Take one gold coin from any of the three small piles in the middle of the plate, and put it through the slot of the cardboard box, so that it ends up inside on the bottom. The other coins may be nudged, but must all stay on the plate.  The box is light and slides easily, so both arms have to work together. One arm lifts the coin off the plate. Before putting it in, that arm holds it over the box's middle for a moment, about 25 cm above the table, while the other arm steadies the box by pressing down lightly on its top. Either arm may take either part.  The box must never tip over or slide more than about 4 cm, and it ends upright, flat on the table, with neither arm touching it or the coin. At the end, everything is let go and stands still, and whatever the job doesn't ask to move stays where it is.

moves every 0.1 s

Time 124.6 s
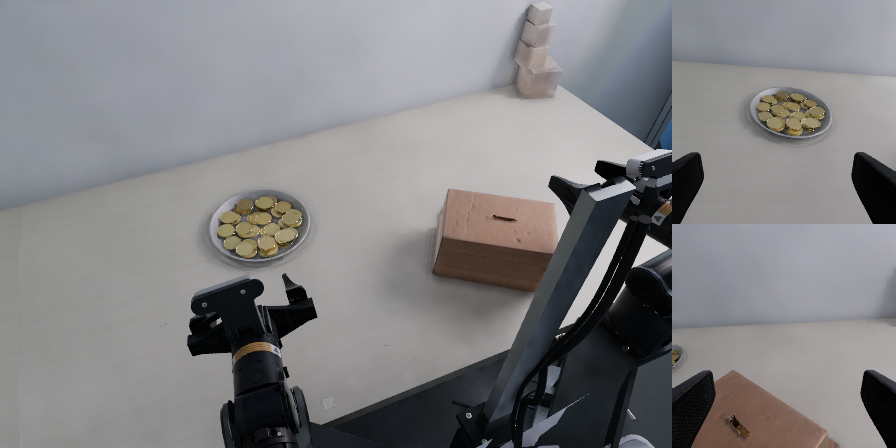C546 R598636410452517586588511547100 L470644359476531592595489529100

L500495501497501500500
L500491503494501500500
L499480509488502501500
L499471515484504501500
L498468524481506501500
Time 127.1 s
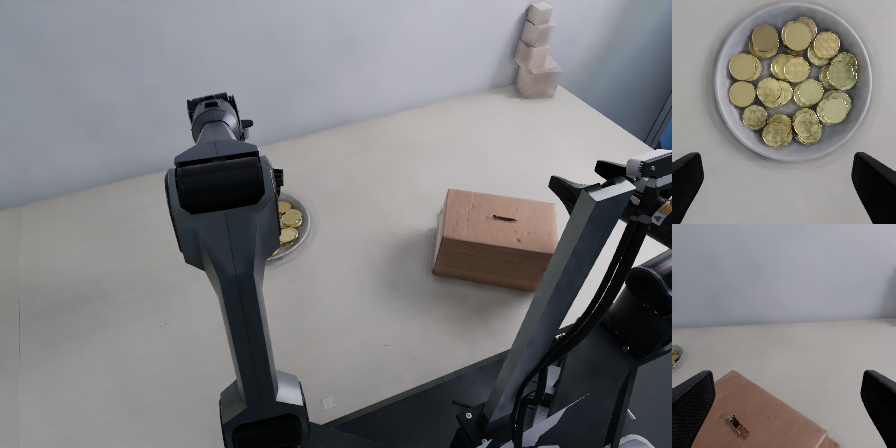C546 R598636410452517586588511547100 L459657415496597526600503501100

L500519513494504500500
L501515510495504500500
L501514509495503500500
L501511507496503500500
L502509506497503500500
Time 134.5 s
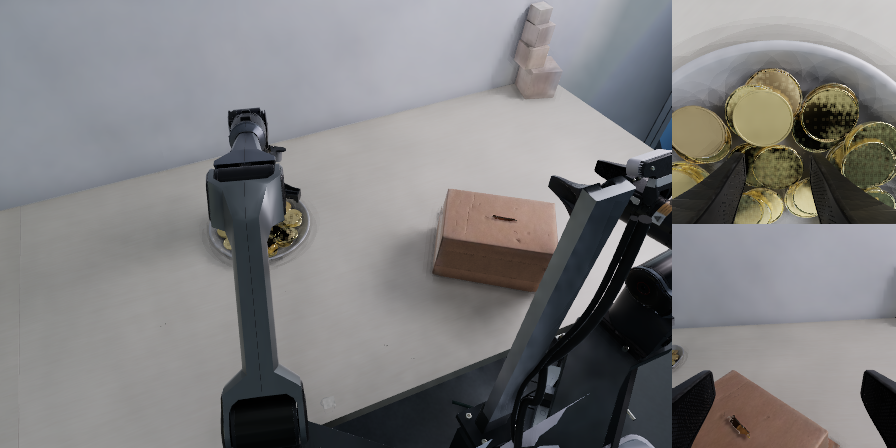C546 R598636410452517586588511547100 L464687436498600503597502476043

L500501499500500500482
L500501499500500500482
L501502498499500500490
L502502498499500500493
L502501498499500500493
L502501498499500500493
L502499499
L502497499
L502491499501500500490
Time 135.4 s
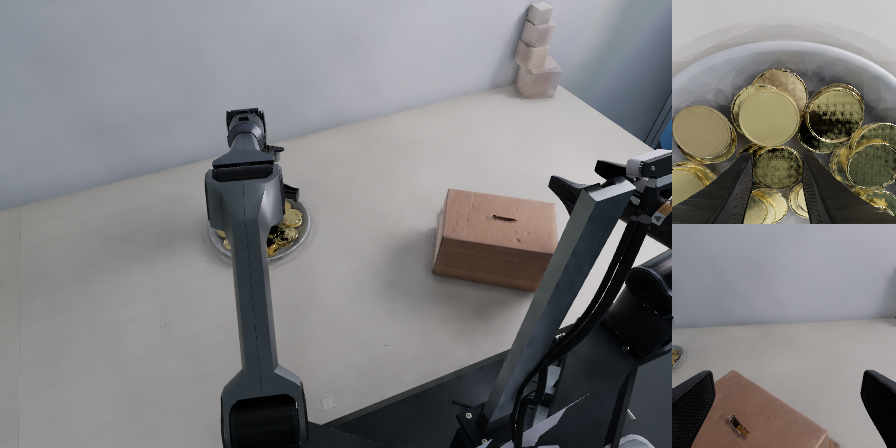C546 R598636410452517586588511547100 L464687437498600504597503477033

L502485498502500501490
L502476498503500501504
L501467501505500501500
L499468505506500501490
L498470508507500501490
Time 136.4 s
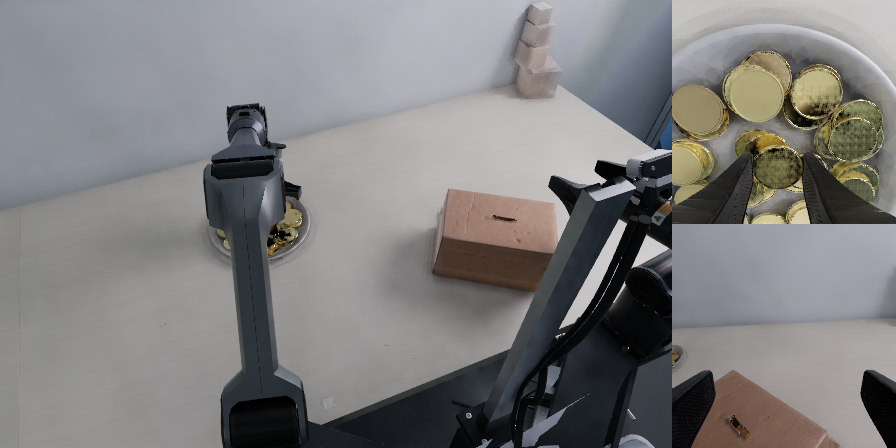C546 R598636410452517586588511547100 L465683434499600504597502477033

L497484508505500501490
L497492505503500501504
L498498502
L498500501500500501490
hold
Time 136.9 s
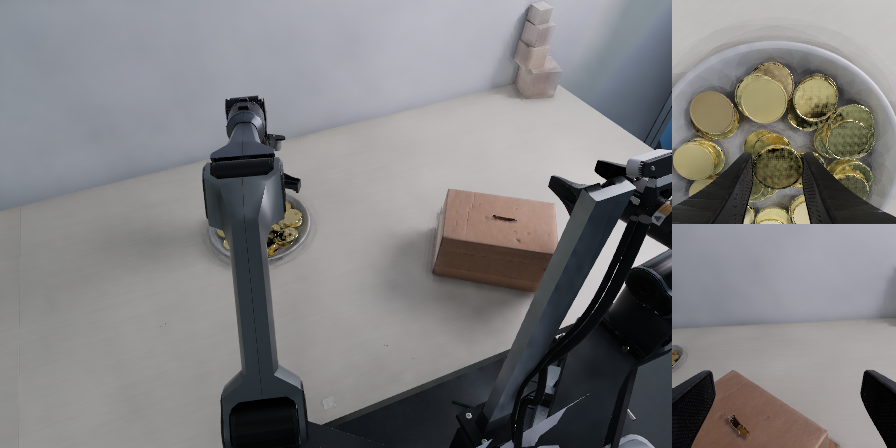C546 R598636410452517586588511547100 L465679436498600507597504477033

R500501501497501499487 L506493501502501499490
R501502502494502498487 L513487502503502499504
R501503503490502496480 L523479501505503498500
R501502504488503496486 L533474500506504497490
R501502504486503495493 L538473501507505496490
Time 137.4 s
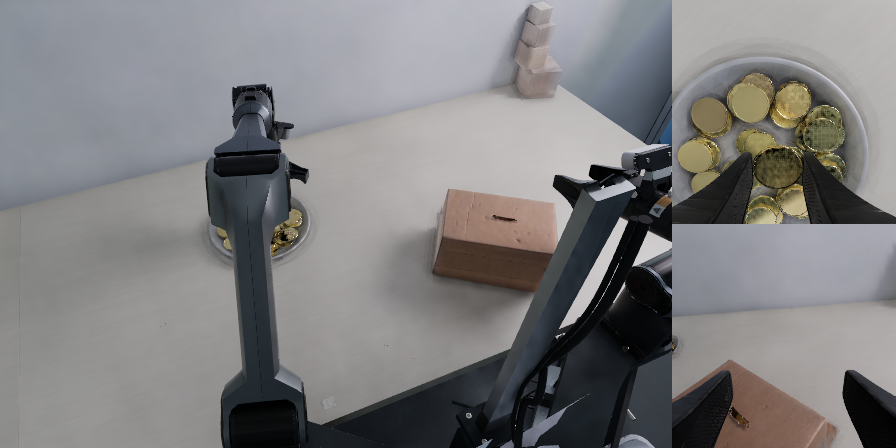C546 R598638411455528585589513543075 L471671436499599513596505473033

R500502504486503496486 L540474502508505495490
R499502504486502496486 L541476502509505496504
R499503504486502496493 L541477501509505496500
R499501503489502497500 L531485501506503497490
R499501503489502498487 L532486501506503496490
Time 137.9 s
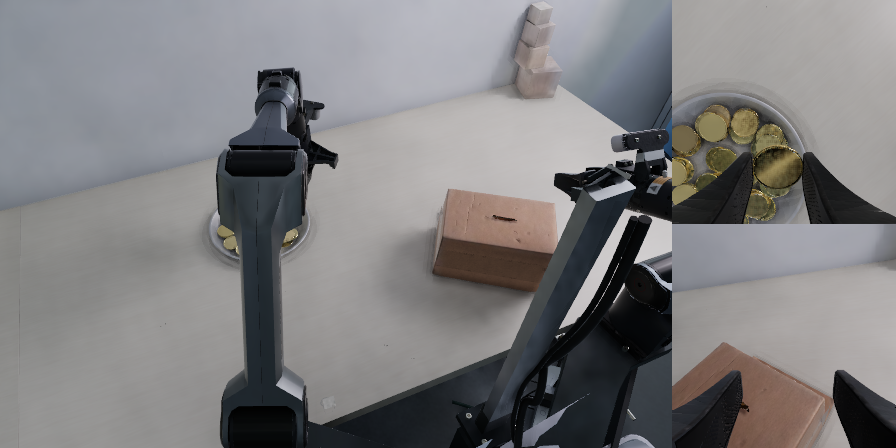C546 R599640412459544580591516538061 L484661437503597523594505467033

R498501503488502498487 L535485500507503496490
R497501504486502499493 L541482499509504496504
R498500503489502499500 L533486500507503496500
R499501504489503500486 L534487500507503496490
R499502504488503500486 L536487499507503496490
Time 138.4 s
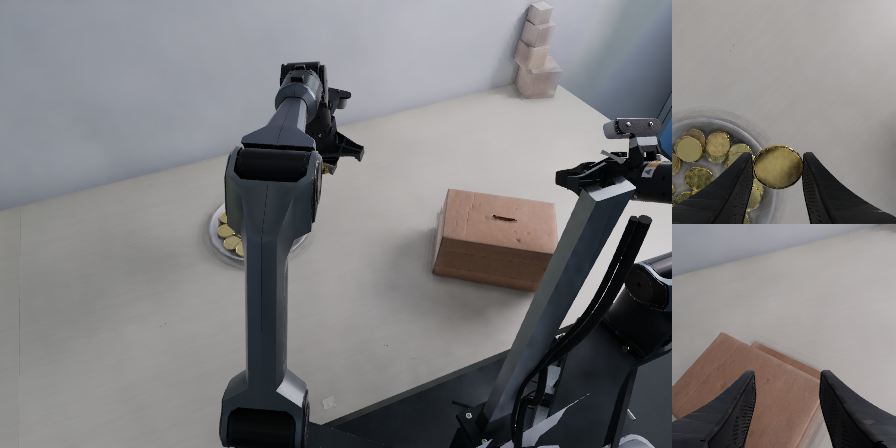C546 R598642412461558571592523532039 L497653437508594533592506462033

R498503504486502500492 L541485498508504496490
R498502503490501500500 L534488498507503496504
R498503503489501501487 L535489497507503496500
R498504504488501502487 L537489496507503495490
R497505504486501503493 L543487496508504495490
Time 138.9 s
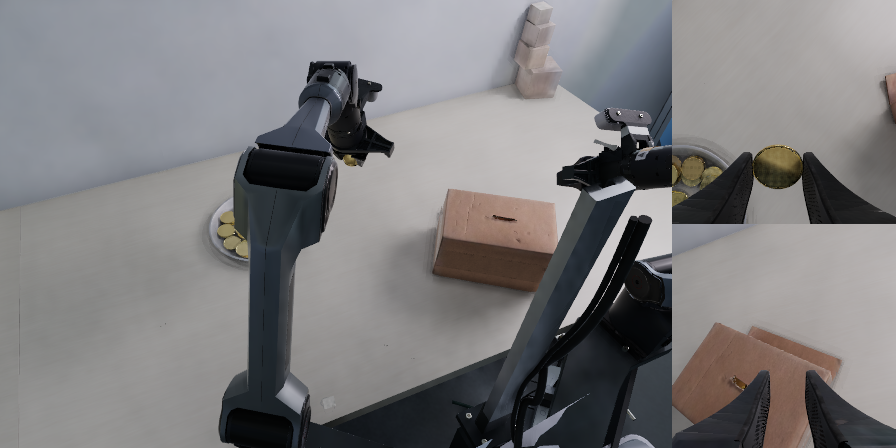C546 R598644413463569562593528525023 L511647436513590542590507457033

R497503503490500503500 L534490497507503496490
R497504503490500503487 L534490496507503495504
R497506503489501504487 L536489494507503495500
R497508504487501505493 L542488492508504494490
R498505503490501504500 L534491494507503495490
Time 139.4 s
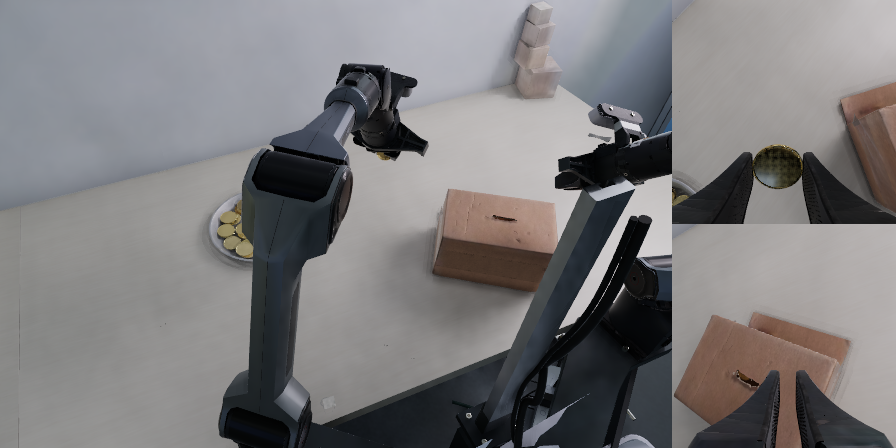C546 R597647413460576551592536517010 L526641434521584549587507452033

R497505503490500504490 L534491493507504495504
R497506503489501505490 L535490492507504495500
R497508503487501506500 L541488490508505494490
R498505502491500505500 L533491492506503495490
R498505503491500506500 L532491491506503495504
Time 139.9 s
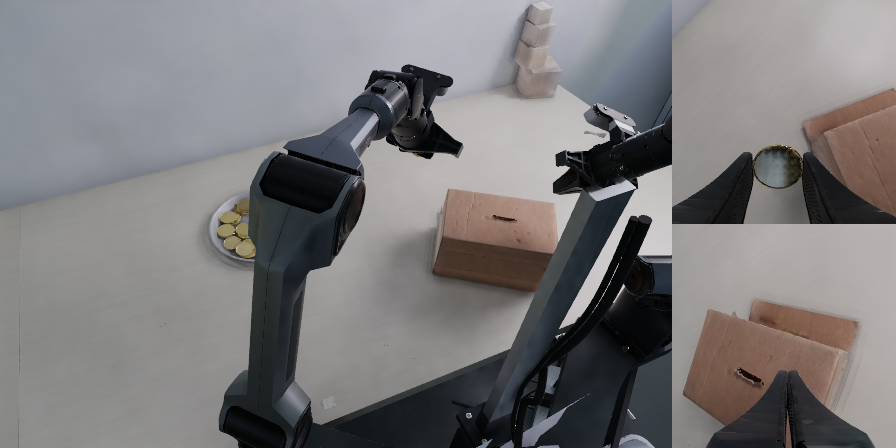C546 R596651413456581540589544509000 L540637431529578555584506447033

R497506503490501507500 L534491489507504494500
R497508503488501508500 L539489486508505494490
R497505503491500506500 L531491489506504495490
R497505503491500507500 L531491488506504494490
R497505503490501508500 L533491486506504494504
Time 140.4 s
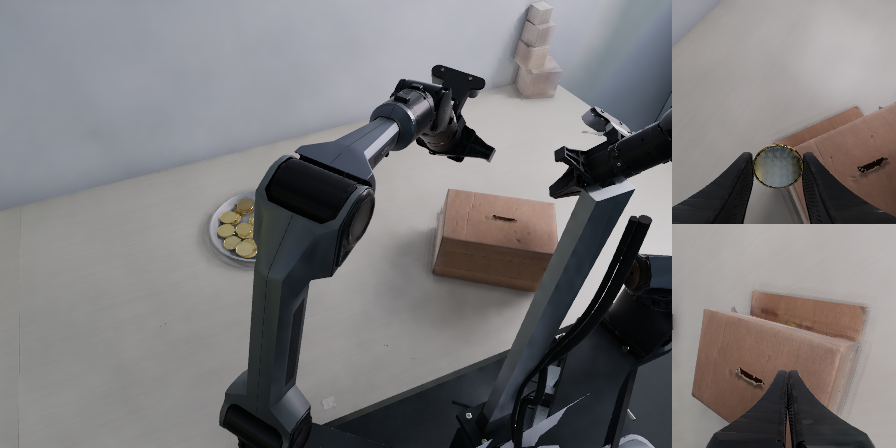C546 R596654414450582530585552500000 L553632426537571559581505442033

R497507503489502509500 L538489483507505493500
R497504503492501507500 L530492486505504494490
R497503503493501507500 L528491486505504494490
R498502503493500507500 L526492486505504494490
R498502503493501507500 L527492485505504494504
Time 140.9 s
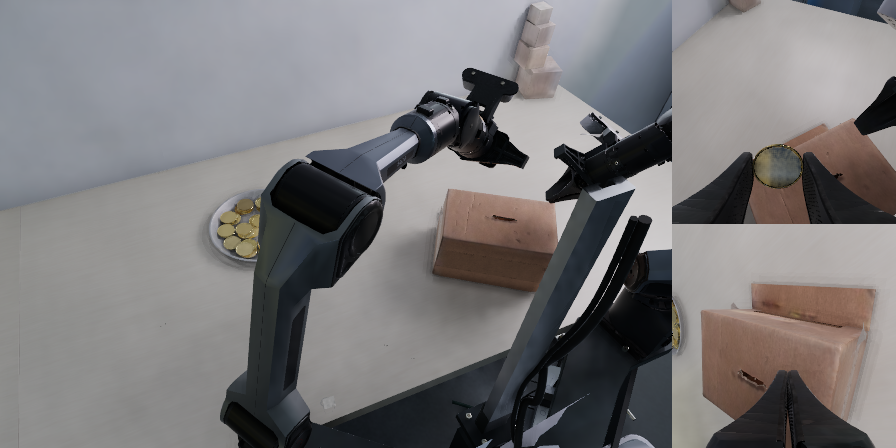C546 R595657415444580521580559489000 L565628419546564561578504437033

R498501502494500507500 L525493486504504495500
R498501502496500506500 L520495489504503496490
R498499502498500504500 L512497493502502497490
R498498502 L510498494502502497490
R498498501 L509498494502501497504
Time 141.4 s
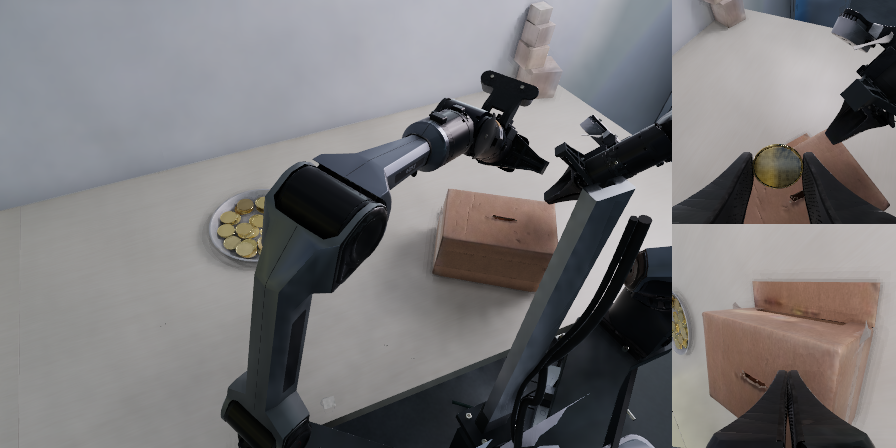C546 R595658415441579518577562486000 L571627416551560562575504434033

R498498501 L510498493502502497500
R498498501 L510498493502502497490
R499498501 L510498494502502497490
R499498500 L510498494501501497490
L509498495501501497504
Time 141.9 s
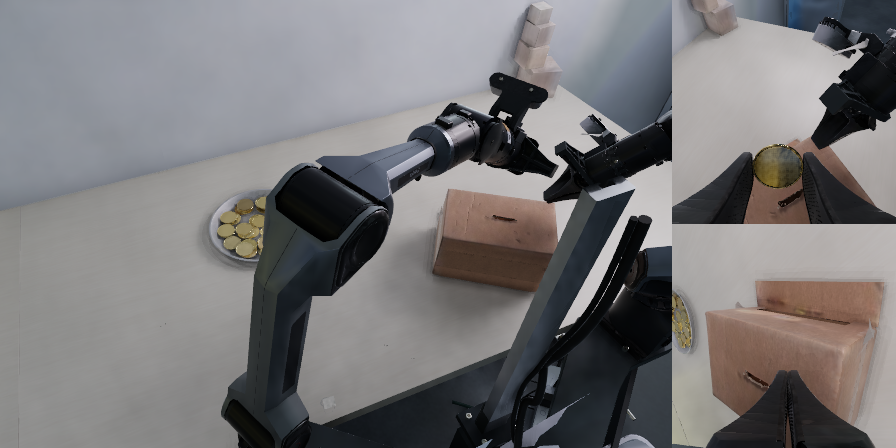C546 R594658415440578518577563486000 L574626414553558561574503433033

L506499496
L504499498501500498490
L502500499
L502501499
L502501499500500499504
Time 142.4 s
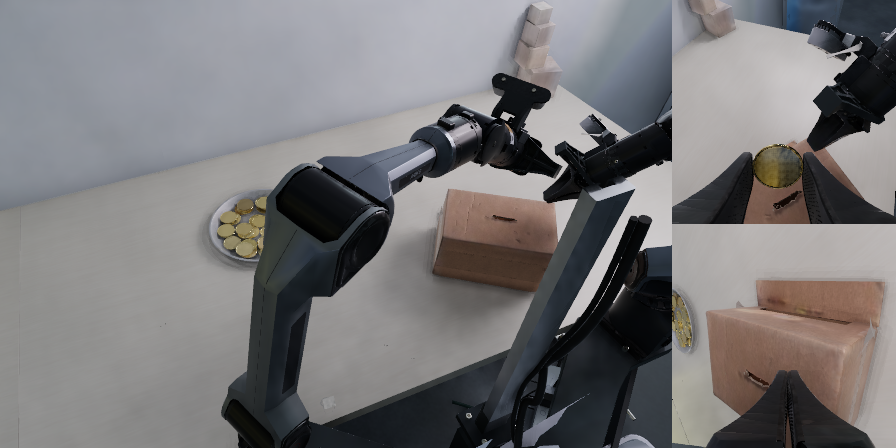C546 R594658415440578518577563486000 L575625413554557561574503433033

L502501499
L502500499500500499490
hold
hold
L500501500500500500504
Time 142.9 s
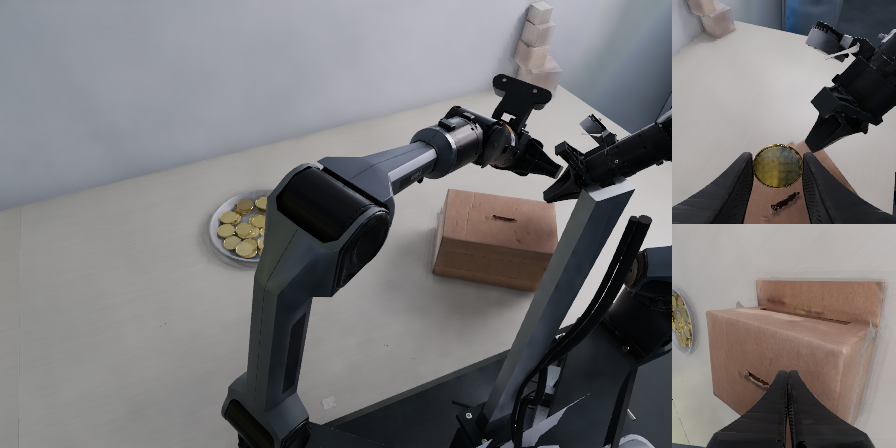C546 R594658415440578518577563486000 L576625413555557562574502433033

hold
R500506500 L500500500500500500490
R500512500
R500512500 L500500500500500500504
R501515499
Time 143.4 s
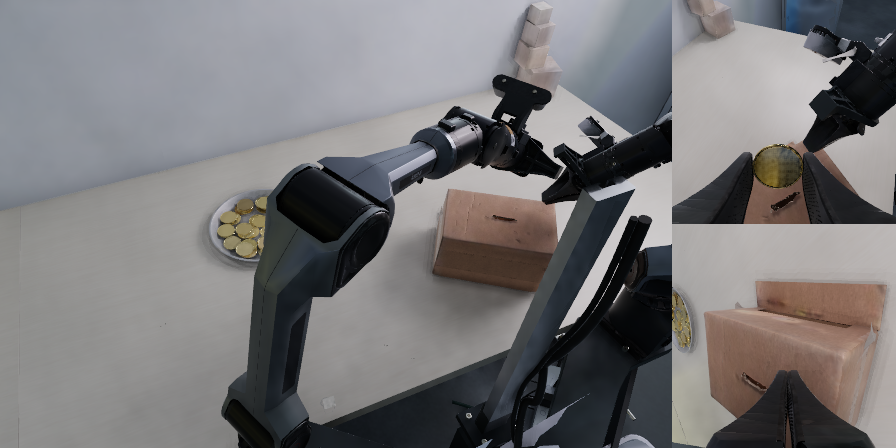C546 R594659416439577518576563487000 L576625413555557562574502433033

R501515499 L500500500500500500490
R501515498
R501514498
R501513498 L500500500500500500504
R501513498
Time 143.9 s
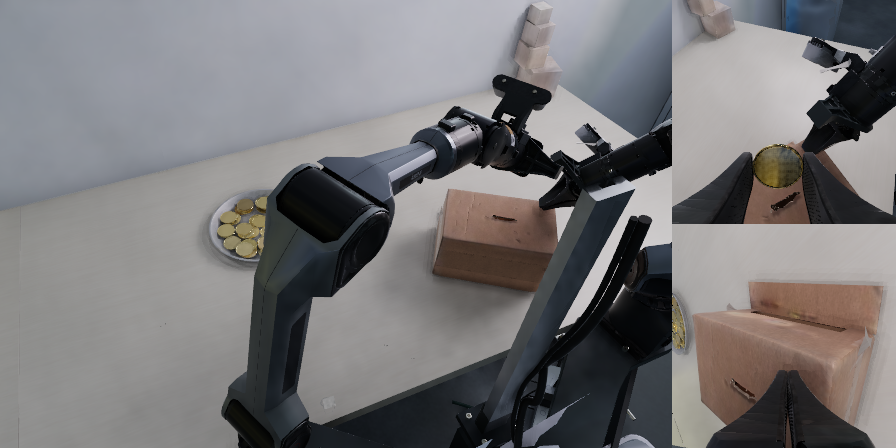C546 R594663416439577518576563487000 L576625413555557562574502433033

R501512497 L500500500500500500490
R501510497
R501508497
R501507497
R501507497
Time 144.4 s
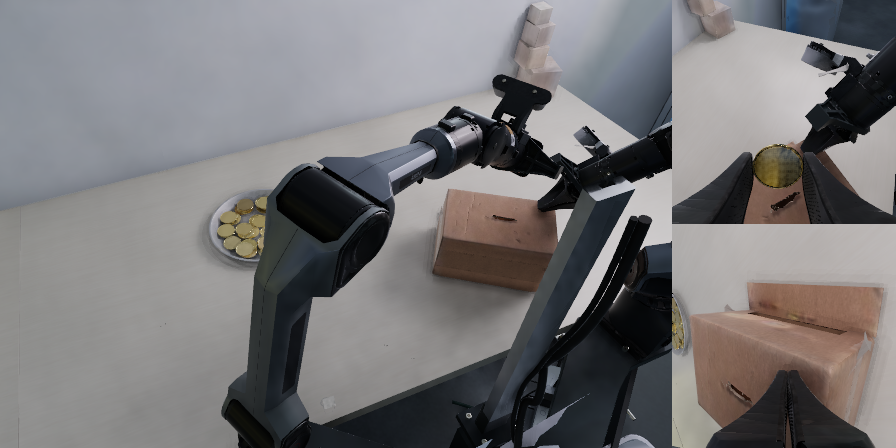C546 R594664416439577519576564488000 L576625413555557562574502433033

R502507496
R502507496
R502506496
R501506496
R501505496 L500500500500500500504
R501505496 L500500500500500500490
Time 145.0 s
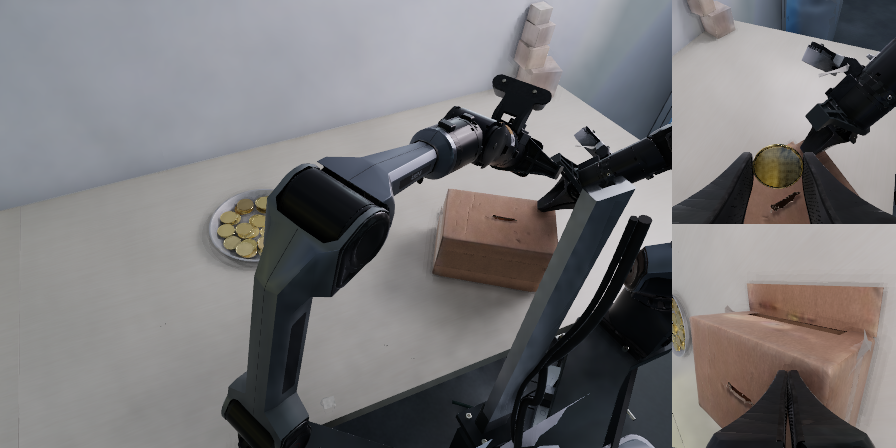C546 R594664416438576519576564487000 L576625413555557562574502433033

R501505496 L500500500500500500493
R501505496 L500500500500500500493
R501505496 L500500500500500500493
R501505496
R501504496
R501504496
R501505496
R501505496
R501505496 L502505501502500498490
R501505496 L504510502504500496490
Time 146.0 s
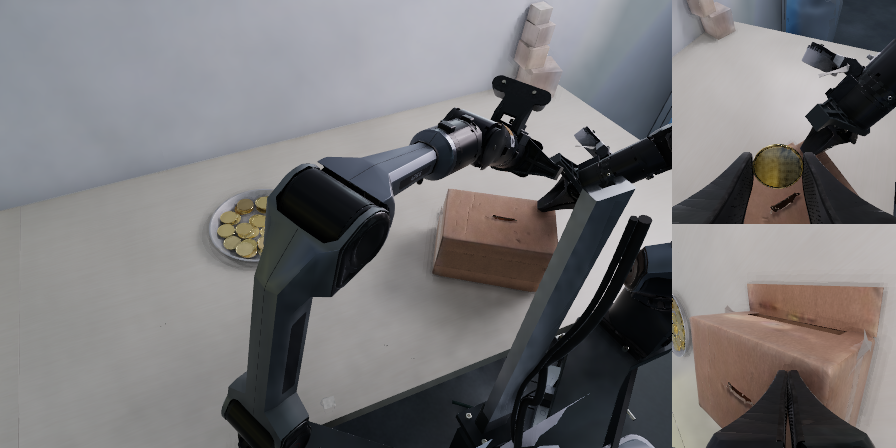C546 R594664416438576519576564487000 L576626413555556562574502433033

R501504496 L507520502508500492490
R501504496 L510527501512500488490
R501505496 L509533501513496487490
R501505496 L508535500512492488504
R501505496 L503532504509485492500
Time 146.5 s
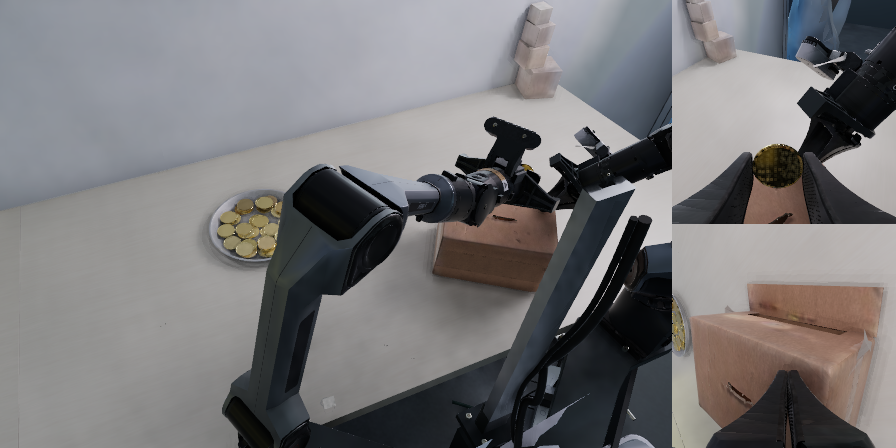C546 R594664416438576519576564487000 L579637412560537571577500436033

R501505496 L499528507507480496490
R501504496 L497525509504477499490
R501504496 L497524508502476500490
R501505496 L497521507500477501490
R501505496 L497516506500480501504
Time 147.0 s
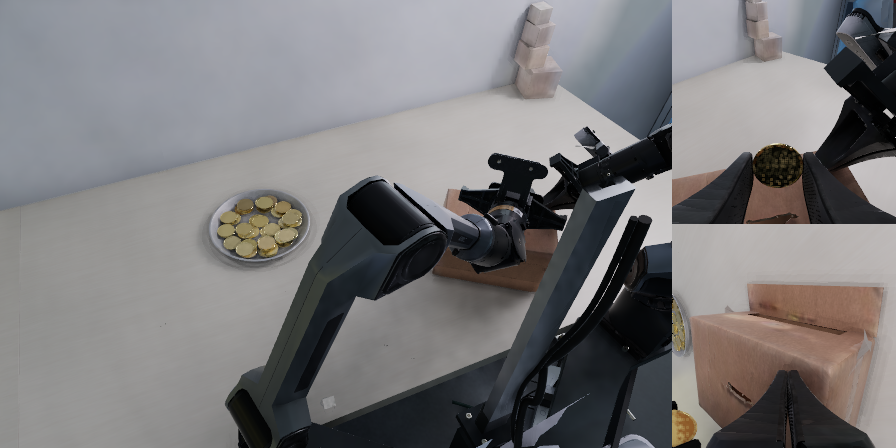C546 R594664416438576519576564487000 L579646413537531587592501461033

R501505496 L497513505500483501500
R501504496 L498511503500487501490
R501505496 L498511501499489501490
R501505496 L498511500499491502490
R501505496 L499511500499491502490
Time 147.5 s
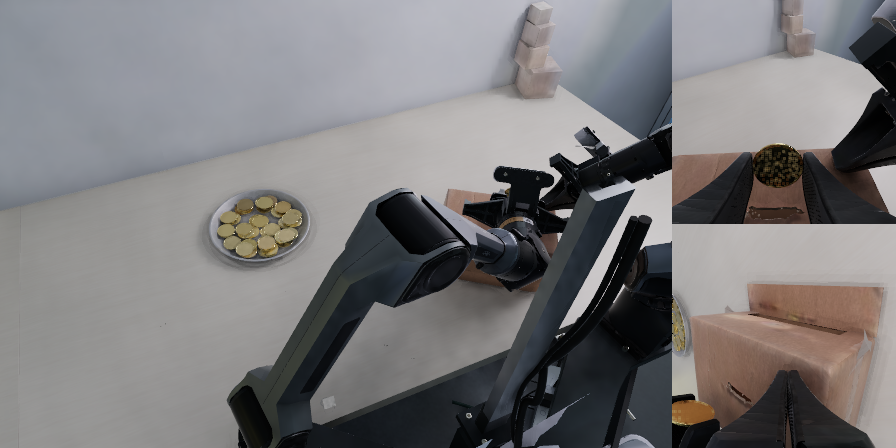C546 R594664416438576519576564487000 L578650414521532593597502477033

R501505496 L499509500499493502490
R501504496 L500506500499496501504
R501504496 L501504501
R501505496 L501503501500499500490
R501505496 L502503501
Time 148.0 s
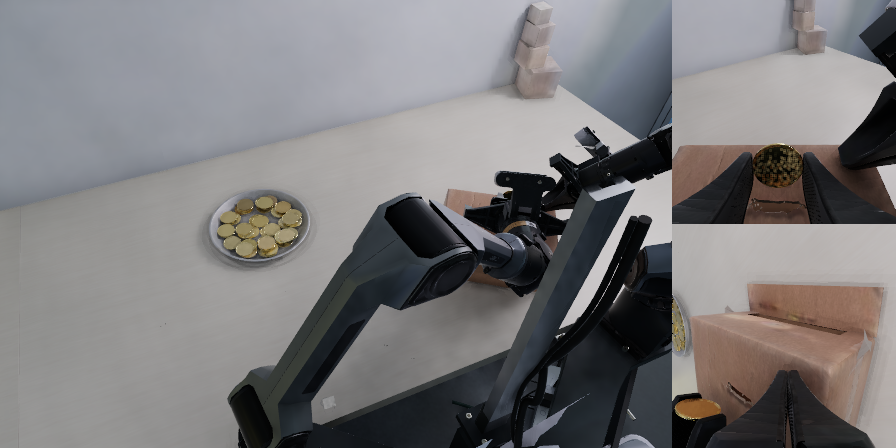C546 R594664416438576519576564487000 L577651413516532593598503482033

R501505496 L502503501
R501505496 L502502501
R501504496
R501504496
R501505496
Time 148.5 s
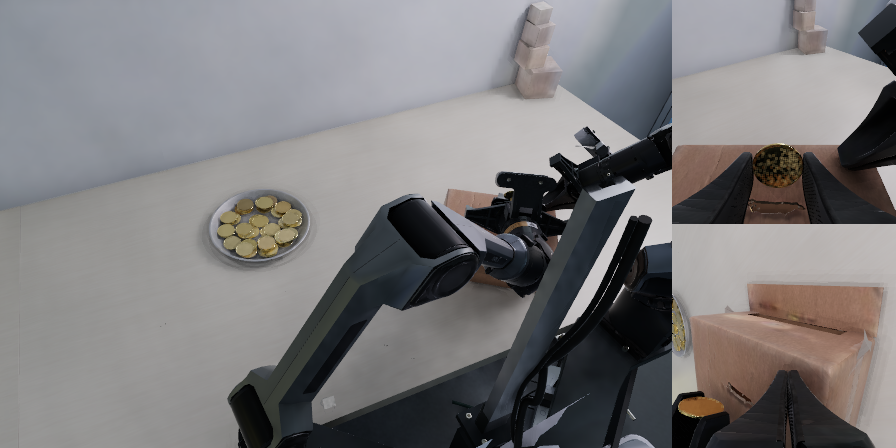C546 R594664416438576519576564487000 L578652414516532593598503483033

R501505496
R501505496
R501504496
R501504496
R501505496 L500506500
R501505496 L499511499500501500504
R501504496 L499511499500501500490
R501504496 L499511499500501501493
R501505496 L498511499500500501493
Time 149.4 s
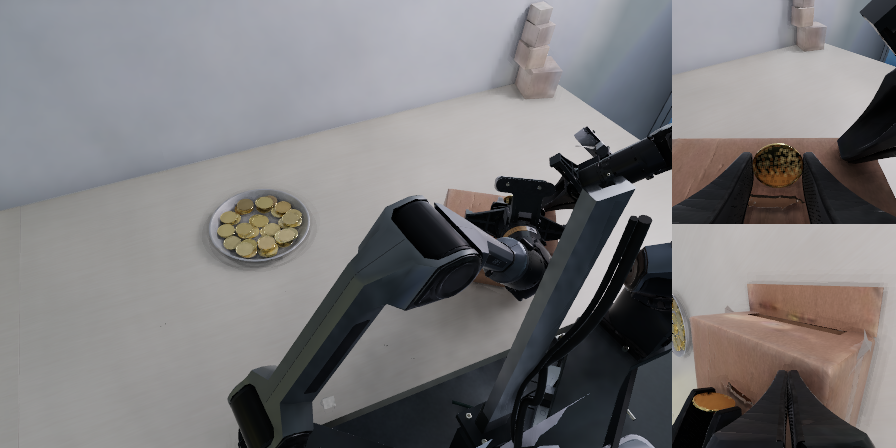C546 R594664416438576519576564487000 L578655414516532593598503482033

R501505496 L498510499500500501493
R501504496 L497510498
R501504496 L497510497
R501505496 L497511497
R501505496 L498509497
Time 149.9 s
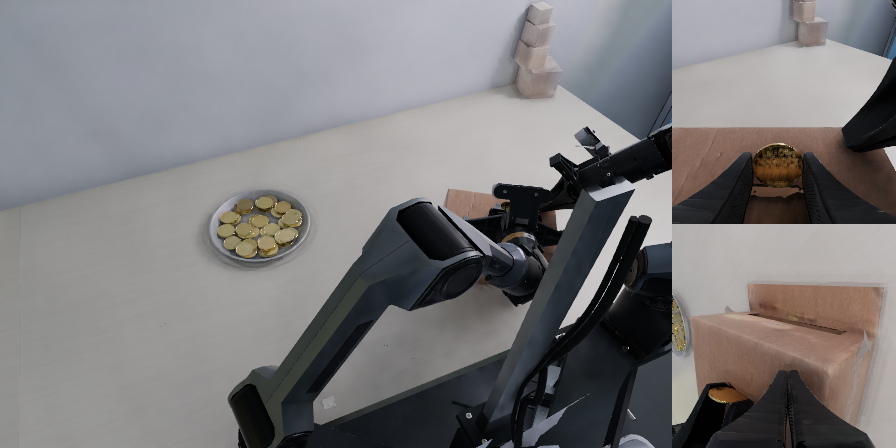C546 R594664416438576519575564487000 L578658413516533593598503482033

R501505496 L498505497
R501504496 L498503498
R501504496 L498502498
R501505496 L498502498
R501505496 L498502498
R501504496 L498502499
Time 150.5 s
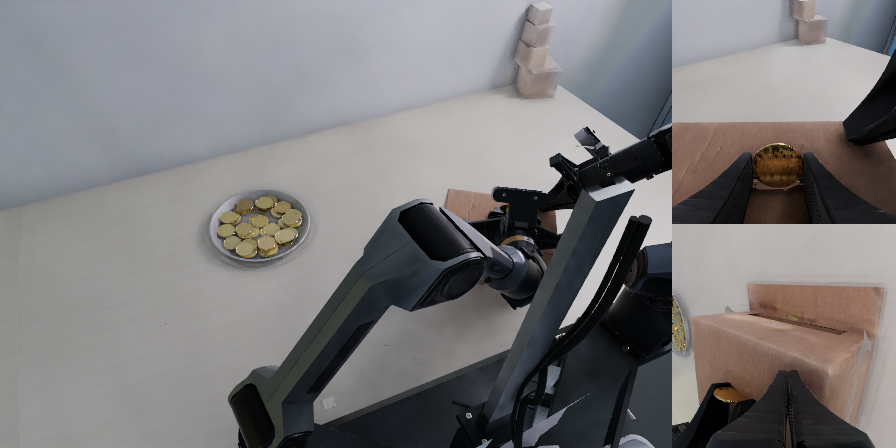C546 R594664416438576519575564487000 L577659413516533593598503482033

R501504496
R501505496
R501505496
R501505496
R501505496
R501504496
R501504496 L500499500500500500515
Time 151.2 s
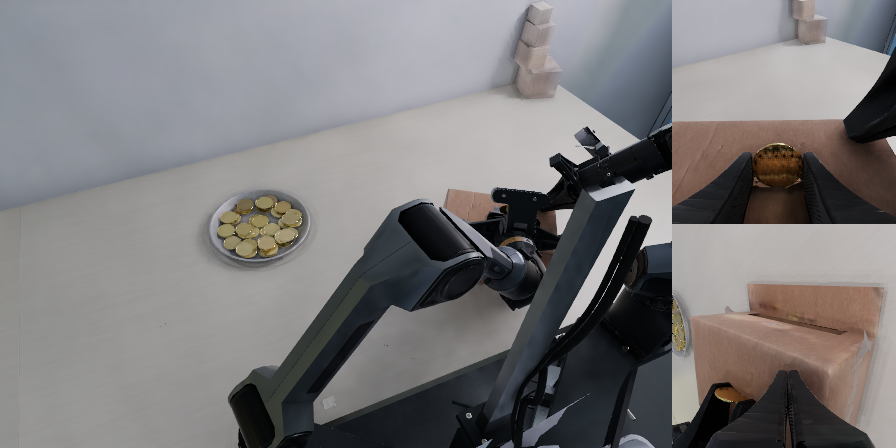C546 R594664416438576519575564487000 L577659413516532593598504482035

R501505496 L500499500500500500515
R501505496 L500499500500500500510
R501505496
R501504496
R501504496
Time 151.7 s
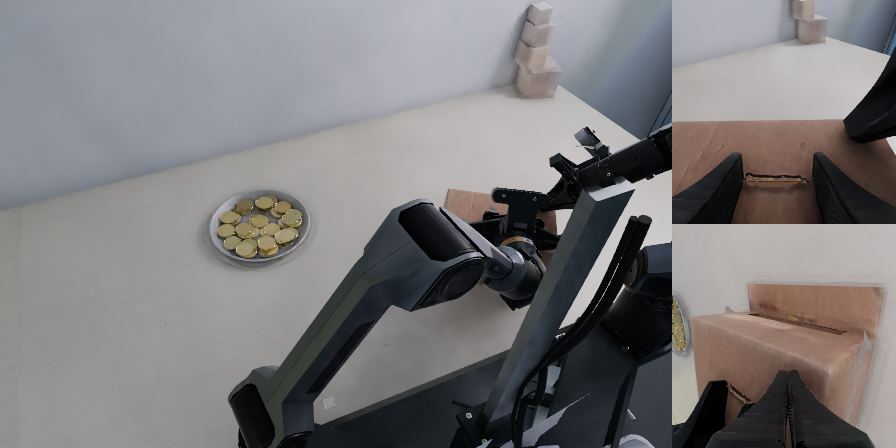C546 R594664416438576519575564487000 L577659413516532593598504482046

R501496496 L500492500
R501487496 L500484500
R508479498504498495520 L501476501501506499513
R515472501511495490520 L502473501501512498513
R519466505517494488534 L503474500500518498520
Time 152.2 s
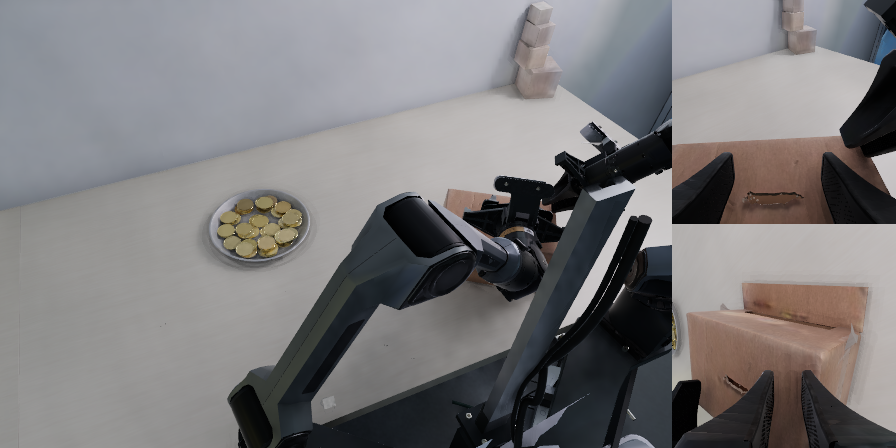C546 R597661415444580521580559490023 L578652412523531592597503474061

R521465507519495488522 L502475501500521498514
R521465506520495488530 L502476500499523499514
R521465505520494487521 L502475499498523500508
R514473504515495491511 L502484498498516500500
R507482502509497495500 L501493498498509500500
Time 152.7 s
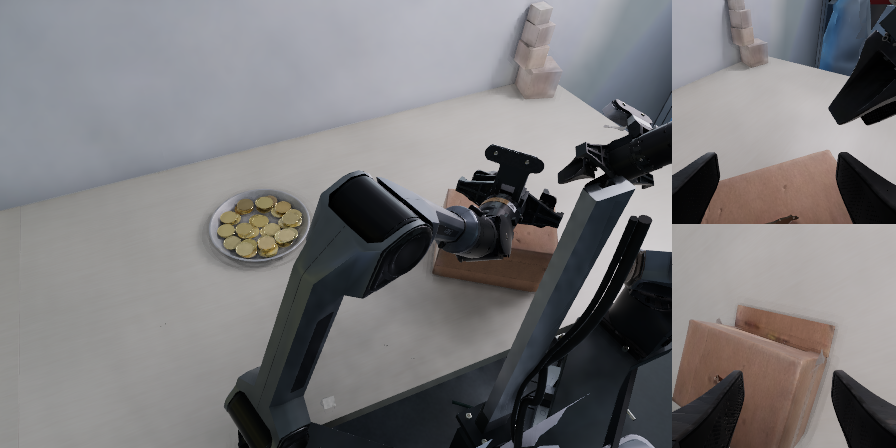C546 R605652418454581537588547506059 L579642412548530582586502449079

R501488501504498498500 L500500499498503500500
R500490501503498499500 L500502500
R499490501503498499500 L498501501
R499490502503498499500 L498501502
R499492501 L498500502
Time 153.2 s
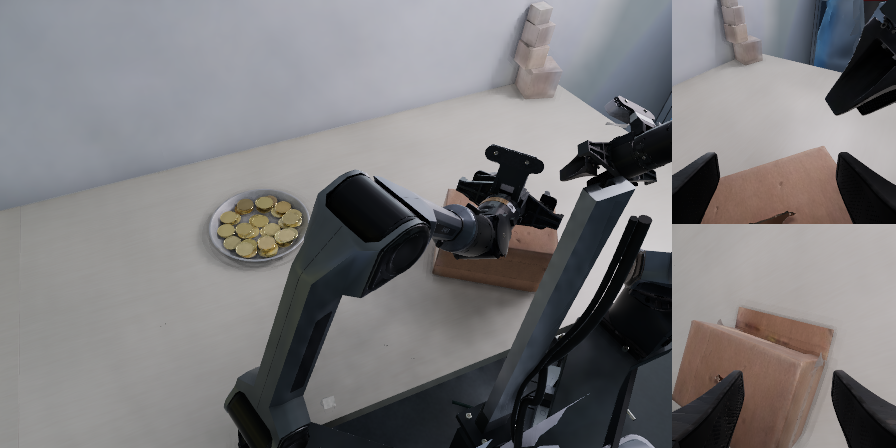C546 R606650418455581538589546508059 L579643412549532581585502448079

R500495501
R500497500
hold
hold
hold
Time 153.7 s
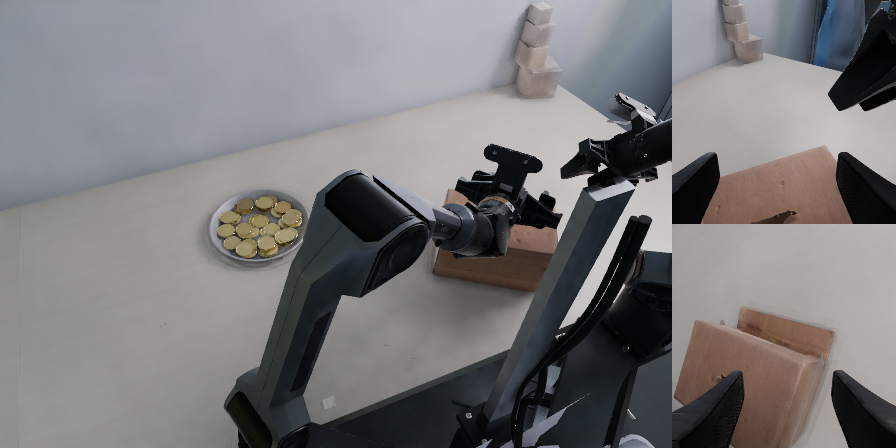C546 R606649418455581538589545509059 L579643412549532581585501448079

hold
hold
hold
hold
hold
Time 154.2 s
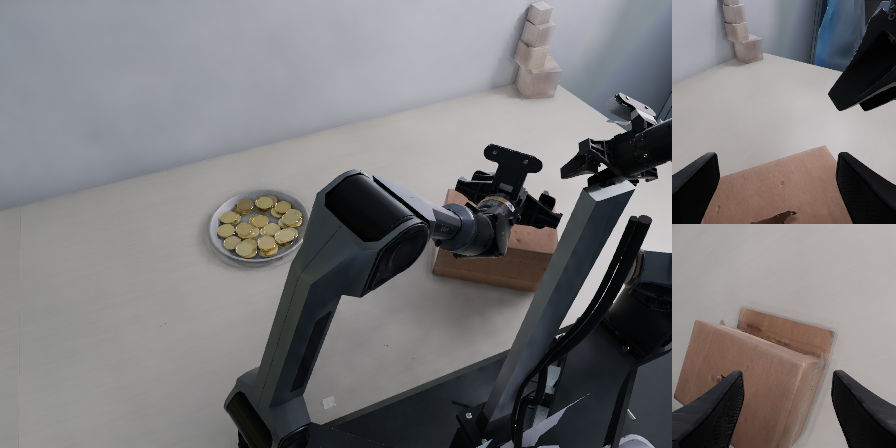C546 R606649418455581538589545509059 L579643412549532581585501448079

hold
hold
hold
hold
hold
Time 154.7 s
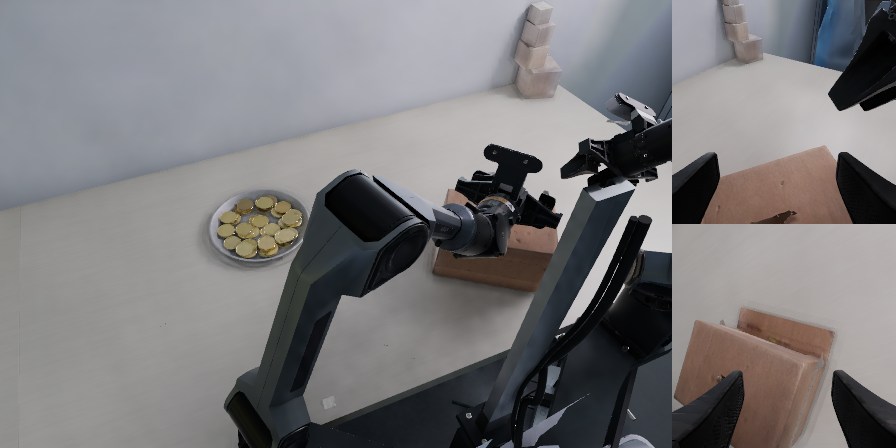C546 R606649418455581538589545509059 L579643412549532581585501448079

done
